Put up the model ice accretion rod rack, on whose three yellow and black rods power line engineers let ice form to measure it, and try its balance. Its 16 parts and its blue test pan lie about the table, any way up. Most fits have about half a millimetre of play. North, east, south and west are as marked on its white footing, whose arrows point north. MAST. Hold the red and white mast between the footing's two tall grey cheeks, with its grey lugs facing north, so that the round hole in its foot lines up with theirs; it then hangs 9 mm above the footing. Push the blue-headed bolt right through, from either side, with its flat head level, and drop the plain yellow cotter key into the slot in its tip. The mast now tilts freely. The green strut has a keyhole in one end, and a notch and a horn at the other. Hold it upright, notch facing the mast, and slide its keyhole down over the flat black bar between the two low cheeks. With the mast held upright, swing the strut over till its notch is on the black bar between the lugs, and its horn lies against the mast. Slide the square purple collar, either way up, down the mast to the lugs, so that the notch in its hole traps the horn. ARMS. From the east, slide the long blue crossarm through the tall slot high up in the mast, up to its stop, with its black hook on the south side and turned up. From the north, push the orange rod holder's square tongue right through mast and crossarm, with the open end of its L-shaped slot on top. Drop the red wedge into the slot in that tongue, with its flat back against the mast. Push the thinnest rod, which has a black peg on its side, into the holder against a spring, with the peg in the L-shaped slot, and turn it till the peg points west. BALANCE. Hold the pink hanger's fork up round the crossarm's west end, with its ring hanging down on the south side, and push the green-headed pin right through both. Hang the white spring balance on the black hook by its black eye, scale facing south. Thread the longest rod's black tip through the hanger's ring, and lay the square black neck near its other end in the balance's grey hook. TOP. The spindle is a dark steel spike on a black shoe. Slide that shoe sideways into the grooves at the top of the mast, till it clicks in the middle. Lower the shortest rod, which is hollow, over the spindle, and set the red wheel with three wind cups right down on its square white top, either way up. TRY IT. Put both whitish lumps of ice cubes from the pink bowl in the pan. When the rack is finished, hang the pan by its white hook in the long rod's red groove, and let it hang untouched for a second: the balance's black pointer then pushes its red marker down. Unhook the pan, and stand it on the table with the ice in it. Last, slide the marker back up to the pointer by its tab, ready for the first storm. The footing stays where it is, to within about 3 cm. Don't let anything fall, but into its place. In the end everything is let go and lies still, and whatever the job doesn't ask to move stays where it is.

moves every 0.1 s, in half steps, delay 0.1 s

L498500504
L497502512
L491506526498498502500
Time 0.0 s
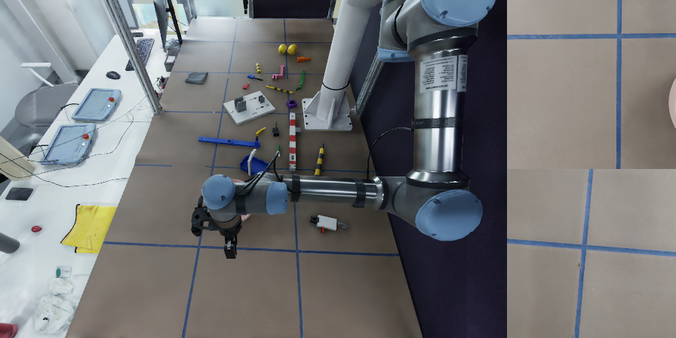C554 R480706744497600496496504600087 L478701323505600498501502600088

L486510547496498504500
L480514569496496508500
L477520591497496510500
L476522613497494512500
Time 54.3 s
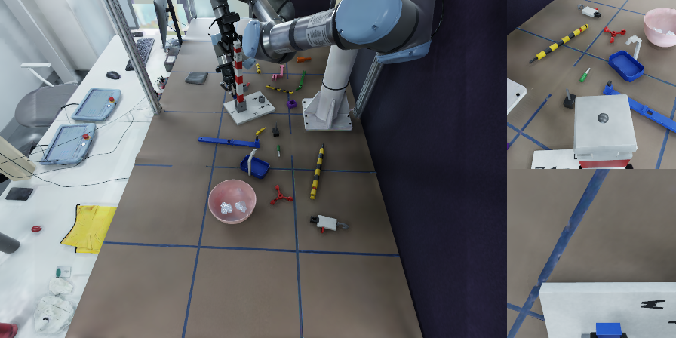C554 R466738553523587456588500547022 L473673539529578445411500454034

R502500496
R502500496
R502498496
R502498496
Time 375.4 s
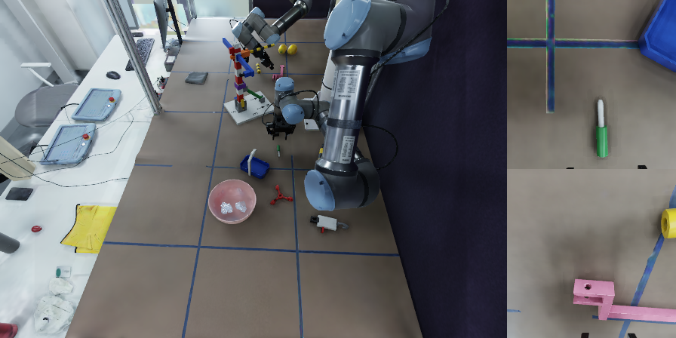C554 R524735619567574493503507600037 L525735464500600500400500500057

R500506504504508496500
R500506504504508496500
R500506504504508496500
R498506506504510494500
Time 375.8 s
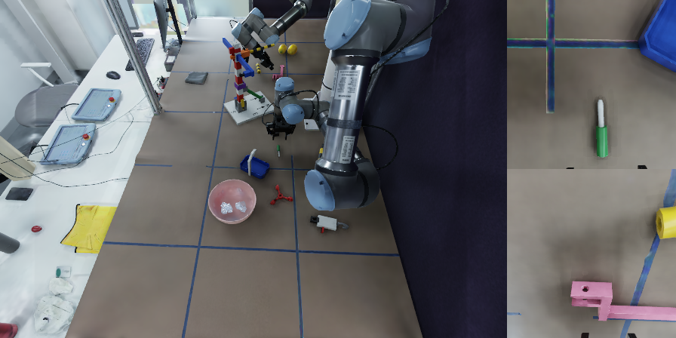C554 R524735619568572491507505600037 L525735464500600500400500500057

R498504506504510494500
R498504504502508496500
hold
hold
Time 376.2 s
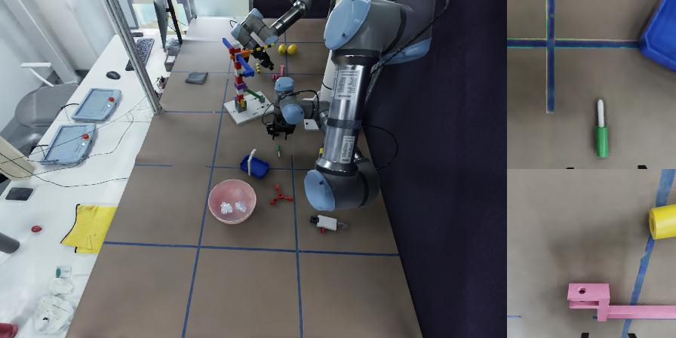C554 R524736620570571490511504599037 L525735464500600500400500500057

hold
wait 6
R508508498
R516516497
R524524495
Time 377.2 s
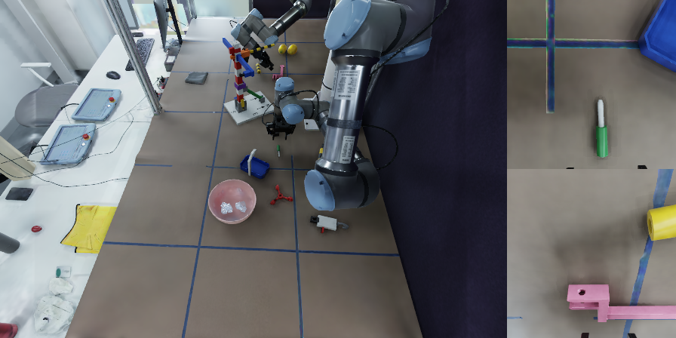C554 R524736620570571489512504599037 L525735464500600500400500500057

R532528494
R534530494
R532530494
R530528494
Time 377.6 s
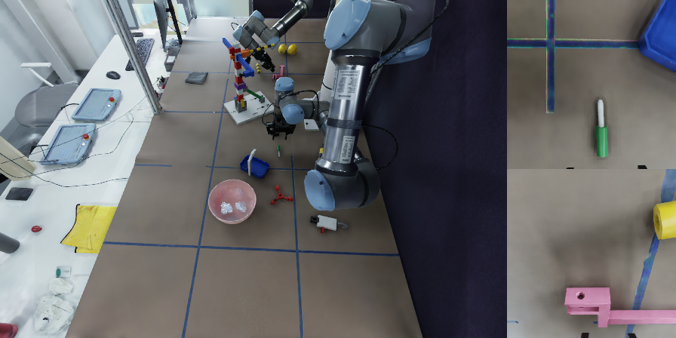C554 R527739620569571489512504599037 L525735464500600500400500500057

R528526495
R524522495
R522520495
R520518495
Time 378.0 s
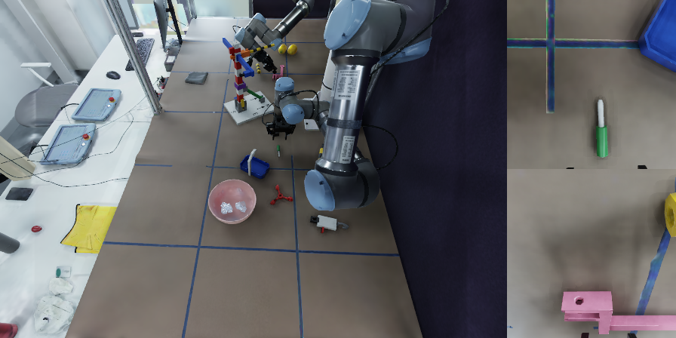C554 R530742619569571489512504599037 L525735464500600500400500500057

R520518495
R518516495
R518516495
R516514497
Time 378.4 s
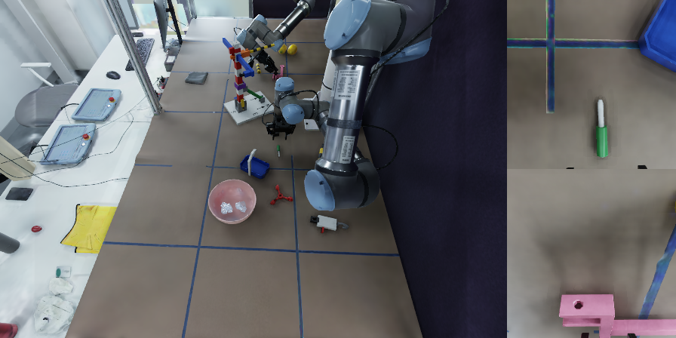C554 R532744619569571489512504599037 L525735464500600500400500500057

R514512497
R514510497
R512508497
R510508497
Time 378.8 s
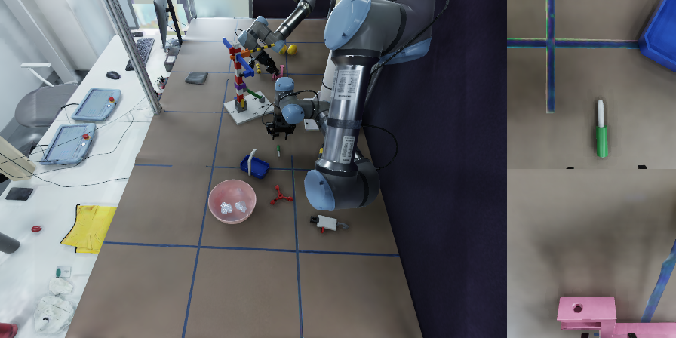C554 R534746619569571489512504599037 L525735464500600500400500500057

R510508497
R508508498
R508508498
R508508498
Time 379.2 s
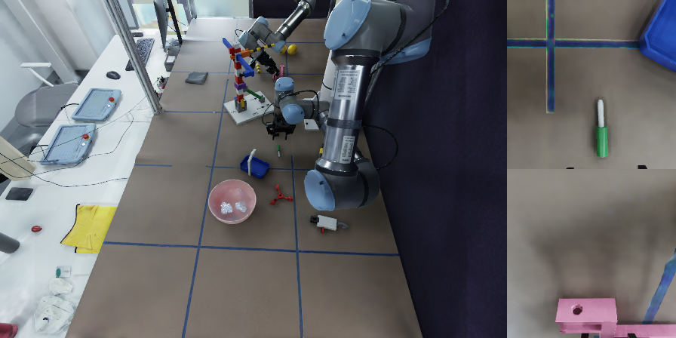C554 R534747618569571489512504599037 L525735464500600500400500500057

R510506497
R510506497
R510506497
R510506497
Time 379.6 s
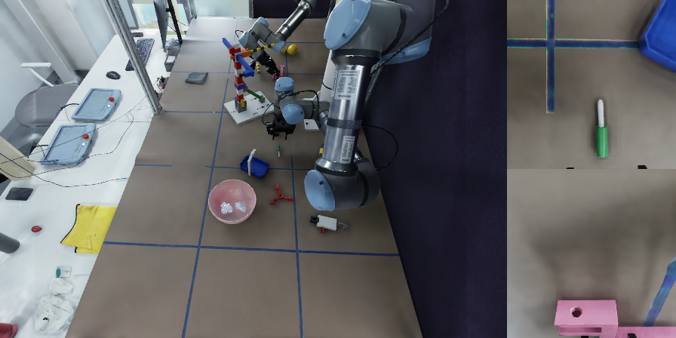C554 R535747618569571489512504599037 L525735464500600500400500500057

R510508497
R508508498
R508506498
R506504498
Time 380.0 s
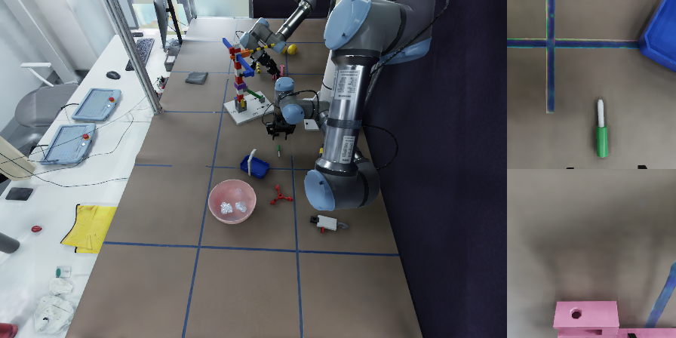C554 R536748618569571489512504599037 L525735464500600500400500500057

R506504498
R504502498
R504502498
hold
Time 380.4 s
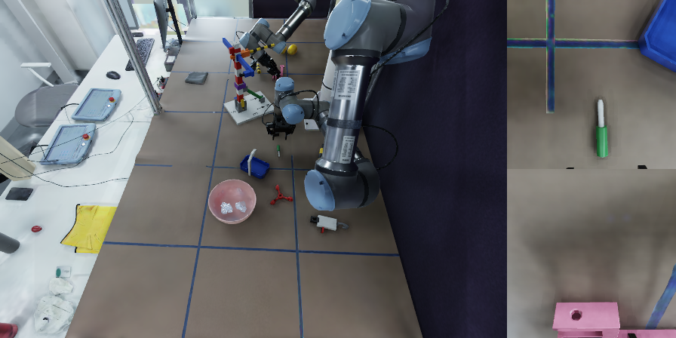C554 R536748618570571489512504599037 L525735464500600500400500500057

hold
hold
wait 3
R500500500500500500462
R500500500500500500462
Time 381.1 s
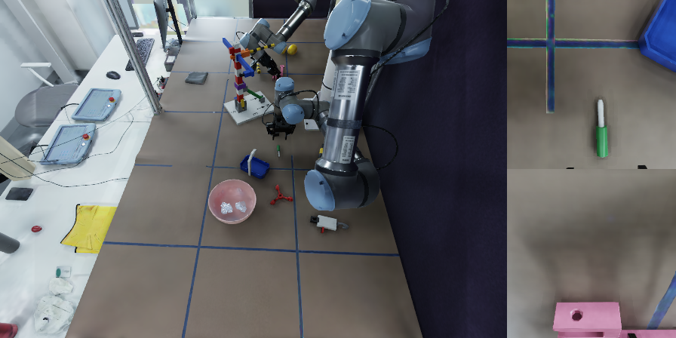C554 R537749618570571489512504599037 L525735464500600500400500500057

R500500500500500500462
hold
R500500500500500500477
R500500500500500500488
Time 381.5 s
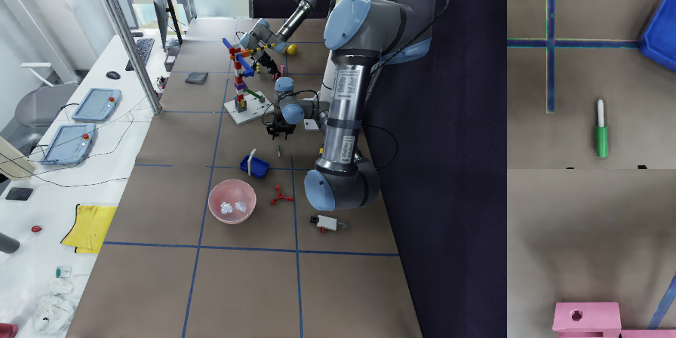C554 R537749618570571489512504599012 L525735464500600500400500500057

R500500500500500500488
R500500500500500500488
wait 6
R500494500
R500490500
R500478500
R498464500
R498456500
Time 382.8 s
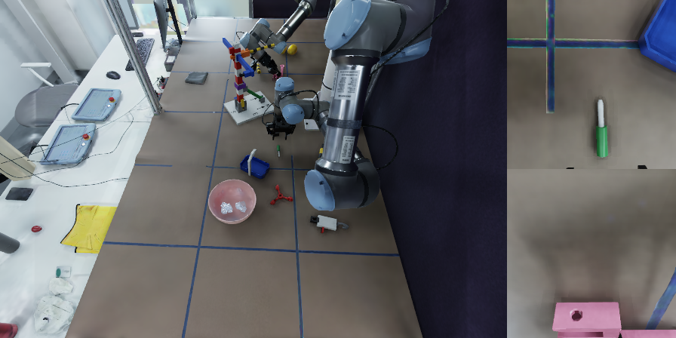C554 R537748618570571489512504599012 L525735464500600500400500500057

R498450502
R498456500
R498462500
R498472500
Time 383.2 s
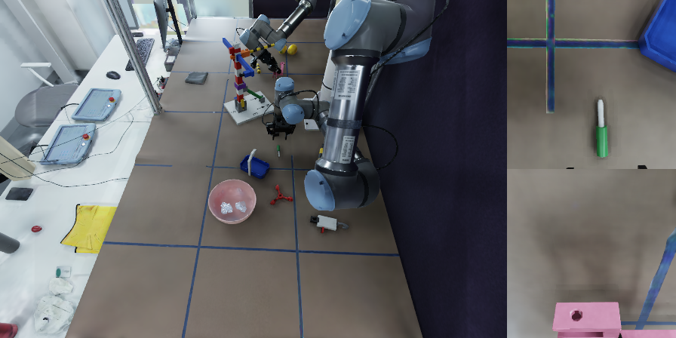C554 R537743618570571489512504599012 L525735464500600500400500500057

R498482500
R498488502
R498494502
R498496502
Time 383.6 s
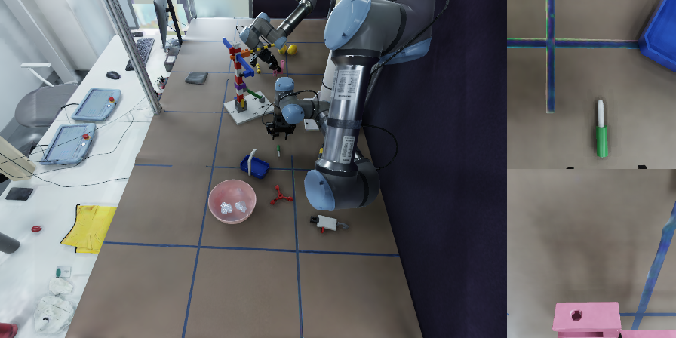C554 R537740618570571489512504599012 L525735464500600500400500500057

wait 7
R498500500504504502490
R498500502506506504490
R494500506517514509490
R493502510525522513490
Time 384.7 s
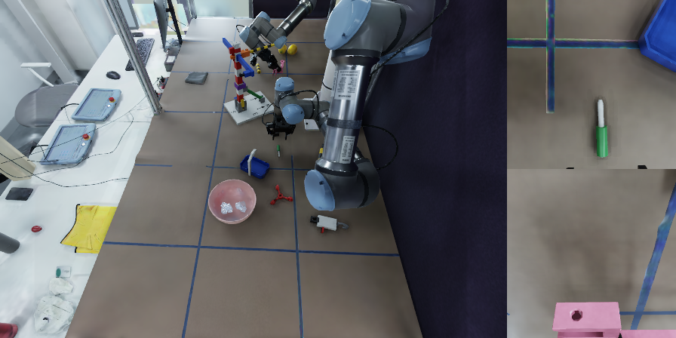C554 R536740618569571489513503599012 L525735464500600500400500500057

R491502515533530516490
R489502517539536518490
R489502519541538520490
R489502519545540522490
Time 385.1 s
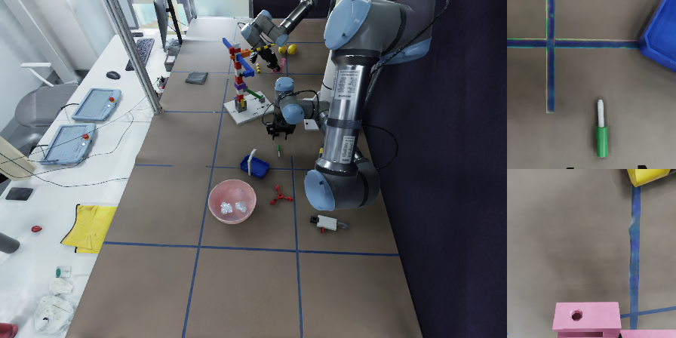C554 R535740620563577491524492597012 L525735464500600500400500500057

R487502519545542522490
R487502519545542522490
R487502519545542524490
R487502519547542524490
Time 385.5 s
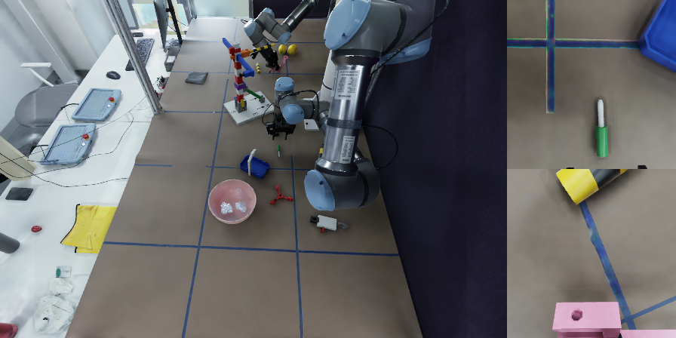C554 R533740622555583496541477588012 L525735464500600500400500500057

R489502517547542524490
R489504515547542524490
R489504515547542522490
R489504515547542522490
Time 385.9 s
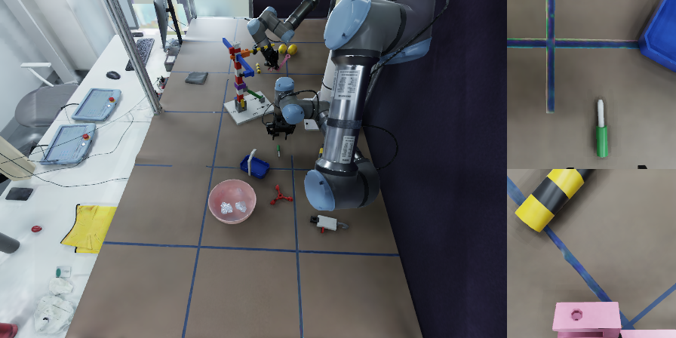C554 R532740624547588504558466574012 L525735464500600500400500500057

R487502515547542522490
R487502515545542524490
R485500519545542524490
R485500521545542524490
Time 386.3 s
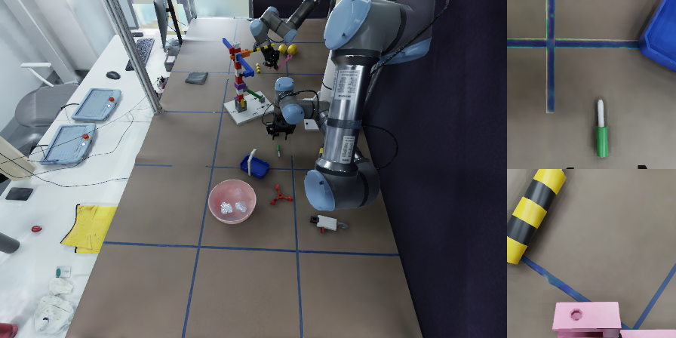C554 R530740627540591514573459554012 L525735464500600500400500500057

R483498525547542524490
R483496527547542524490
R481496529547542524490
R482496531547542522490
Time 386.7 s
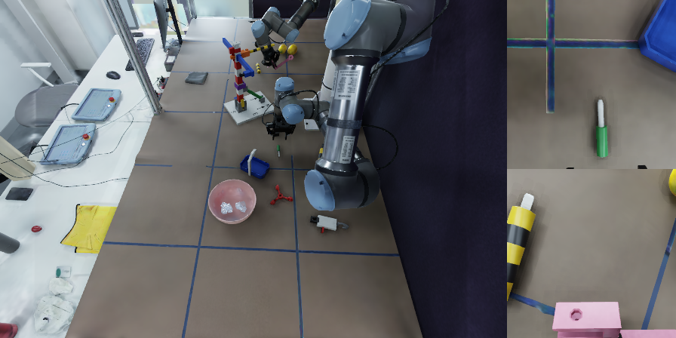C554 R528740630535590525585459532012 L525735464500600500400500500057

R482496531547542522490
R482498531545542522490
R487500525537532516490
R487502523535532516490
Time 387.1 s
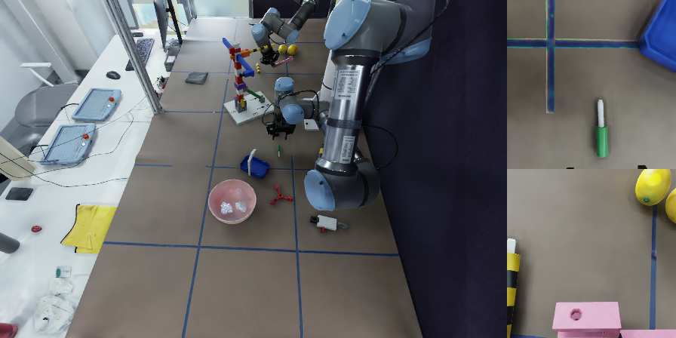C554 R526739633532588536592463509012 L525735464500600500400500500057

R487504521533530516490
R489506519529526515490
R489508519529526515490
R489508517529524513490
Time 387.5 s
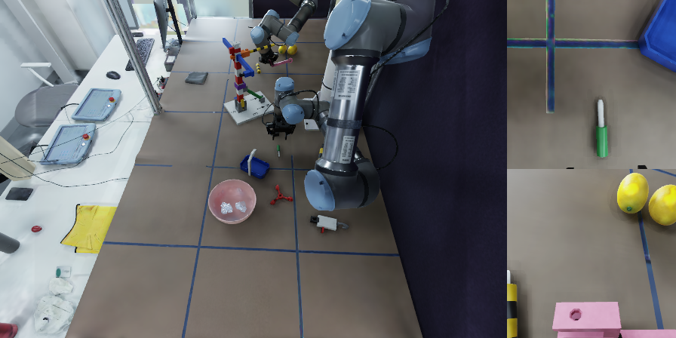C554 R524740636531584544595469492012 L525735464500600500400500500057

R491508517527524513490
R491508515525520511490
R493508512523520511490
R493508512520518509490
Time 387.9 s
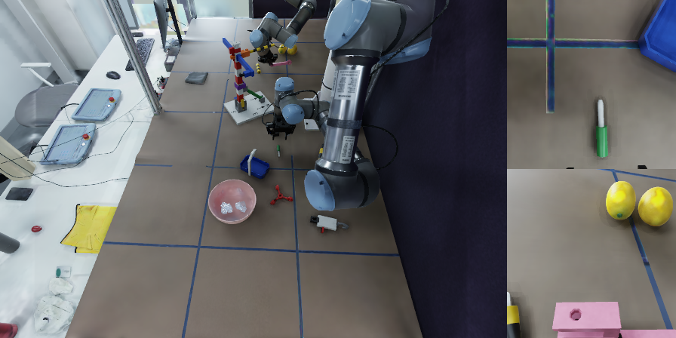C554 R523740638532581550595475480012 L525735464500600500400500500057

R495508510519516509490
R495508510516516507490
R495506510516514507490
R496506508514512507490
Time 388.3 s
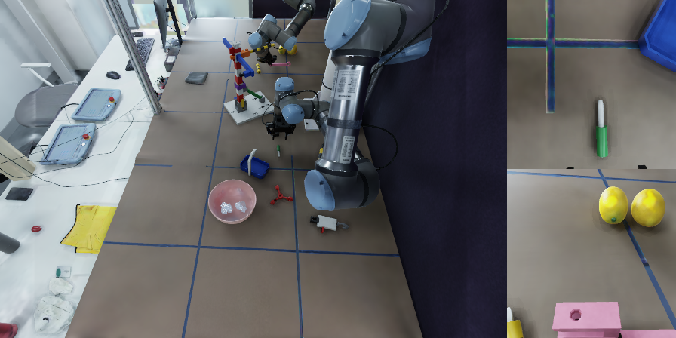C554 R522741639532578554594481471012 L525735464500600500400500500057

R496504506512510505490
R498504506510508503490
R498504504510508503490
R498506506510508503490
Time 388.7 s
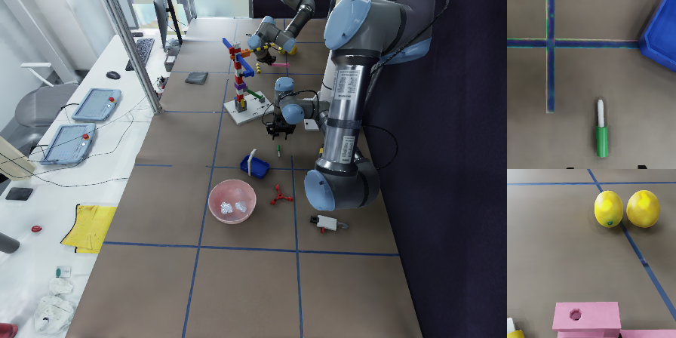C554 R521741640533576556593485466012 L525735464500600500400500500057

R496506506510508505490
R496506506510508505490
R496506506510510505490
R496504506510510505490
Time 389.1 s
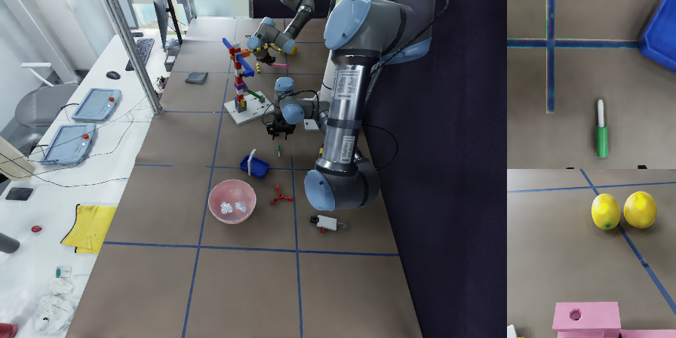C554 R521742641533574558592488462012 L525735464500600500400500500057

R498504504510508503490
R498504504510508503490
R496504504510508503490
R496504504510508503490
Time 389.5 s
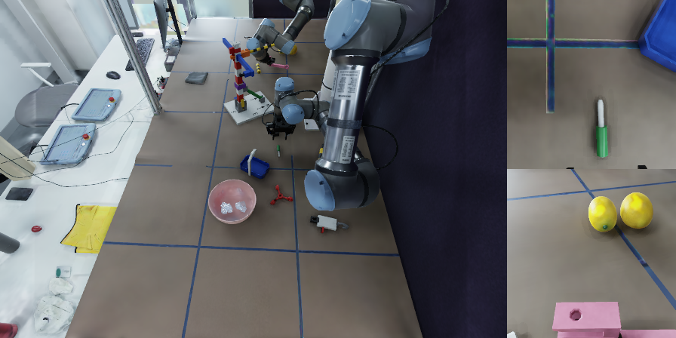C554 R520742642534573560590491458012 L525735464500600500400500500057

R498504504508506504490
R498502502504504502490
hold
hold
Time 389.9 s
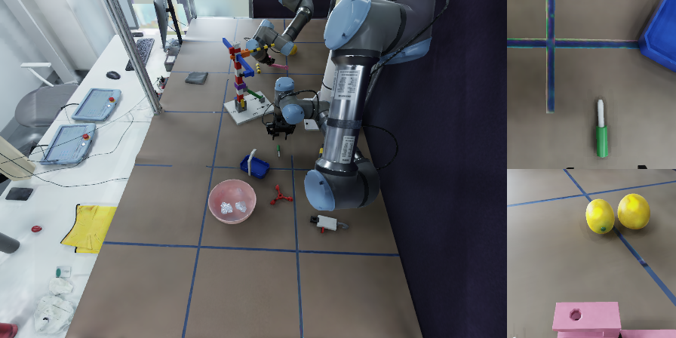C554 R520742642535571561589494456012 L525735464500600500400500500057

hold
R500504500
R500504500
R500506500
R500506500
R500508500
R500508500
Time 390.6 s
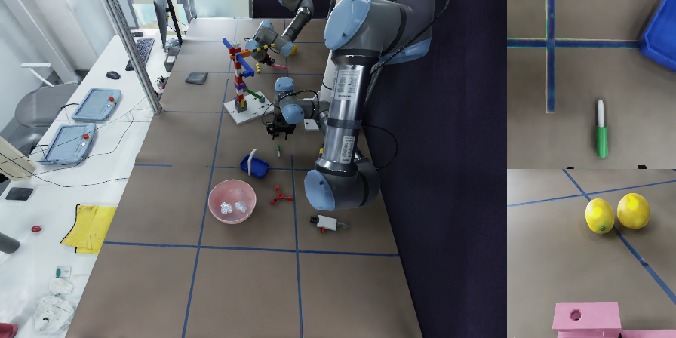C554 R520743642535571561589494455012 L525735464500600500400500500057

R500510500
R502510498
R502510498
R502510498
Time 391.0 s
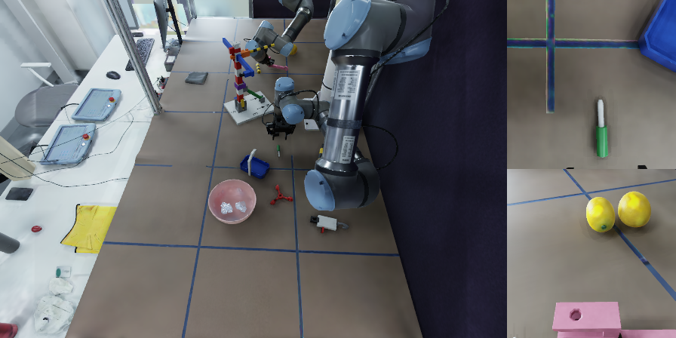C554 R520744643535571561589494455012 L525735464500600500400500500057

R502510498
R502508498
R502508498
R502508498500498502490
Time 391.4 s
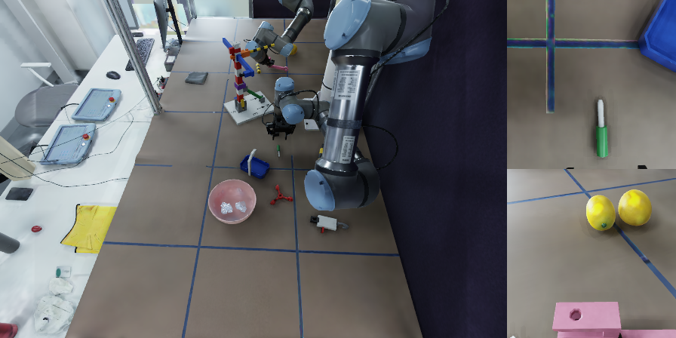C554 R520745643535571561589494455012 L525735464500600500400500500057

R502510498
R502510498
R502510500
R502510500
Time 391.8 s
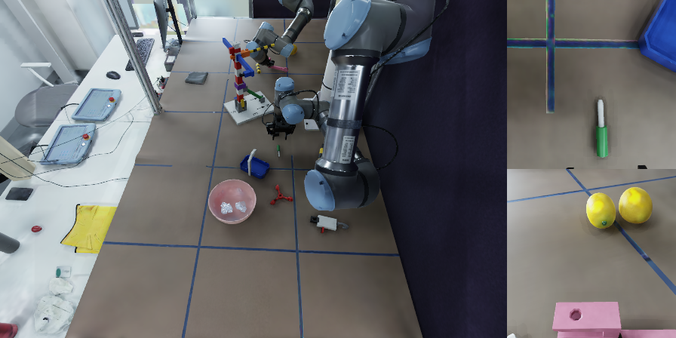C554 R520746642535571561589495455012 L525735464500600500400500500057

R502510500
R502508500
R502510500
R502510500
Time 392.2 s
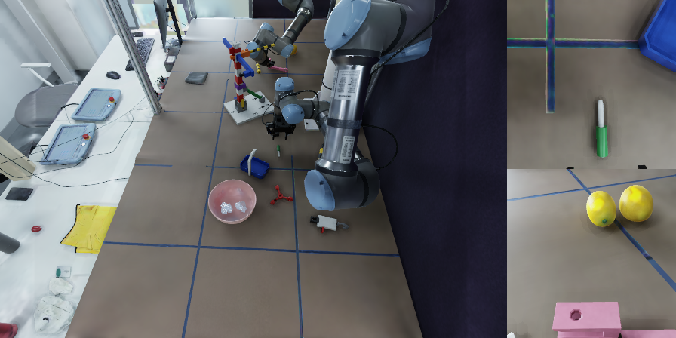C554 R520747642534571561589495455012 L525735464500600500400500500057

R502510500
R502508500
R502506500
R502506500
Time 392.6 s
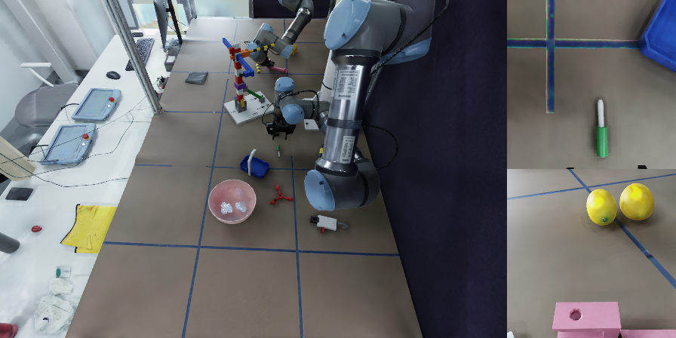C554 R520747642534571561589495455012 L525735464500600500400500500057

R502504500
hold
hold
hold
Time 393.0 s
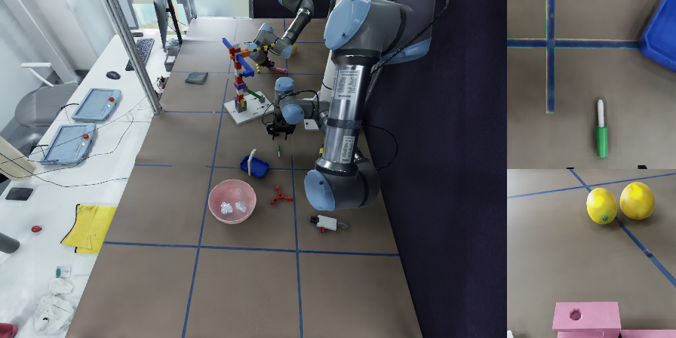C554 R520748642534571561590495456012 L525735464500600500400500500057

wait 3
R500500500500500500516
R500500500500500500516
R500500500500500500516
R500500500500500500516
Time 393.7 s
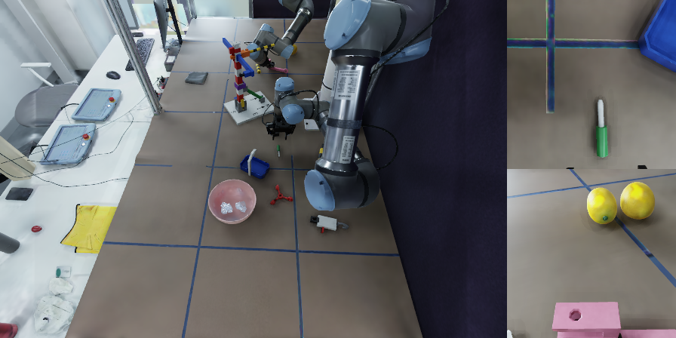C554 R520748642534571561590495456016 L525735464500600500400500500057

R500498500500502500508
hold
hold
hold
hold
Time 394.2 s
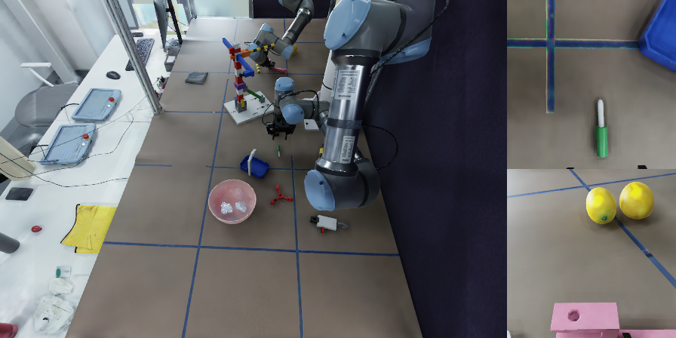C554 R520748642534571561589495456028 L525735464500600500400500500057

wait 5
R495492490
R491482482
R484464469498494498500
R480448457496490498500
R484444459488478497500
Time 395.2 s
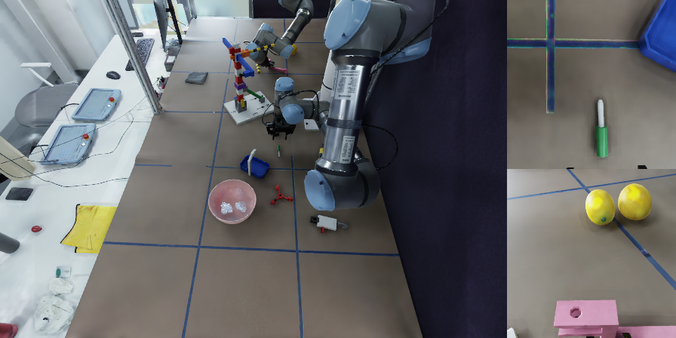C554 R519746641535571561589495455028 L525735464500600500400500500057

R492446464482470495500
R503456478476460493500
R513464487472452491500
R520472495470448492500
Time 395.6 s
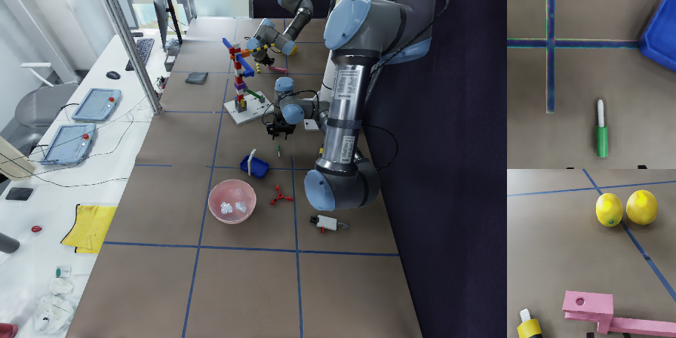C554 R518740637529575560594491466028 L525735464500600500400500500057

R522476499468444492500
R520478503465444490500
R520478505465442490500
R516478507465442490500
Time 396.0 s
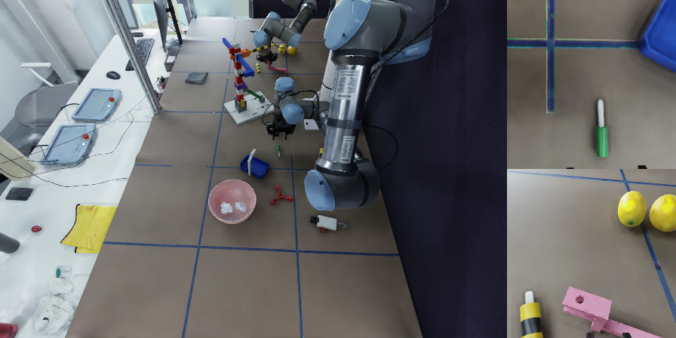C554 R520737637519581555598484489028 L525735464500600500400500500057

R517478509465442490500
R515478509466442492500
R515478509466442492500
R516478505466442492500
